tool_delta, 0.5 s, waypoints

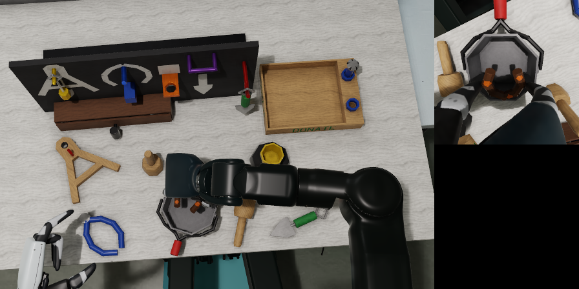R -60 1136 248, 2 100 -5, -95 3 31, 58, tips -5 53 202, 1 123 199, -12 80 139, -35 88 135, -57 99 133. L -250 1068 157, 92 2 40, -39 -23 89, 96, tips -19 50 164, -10 191 168, 5 111 123, 28 117 119, 51 127 115. Camera 1231, 0 95 30, 100 0 0

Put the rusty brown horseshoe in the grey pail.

R499500526495497485461t500500500i500500500
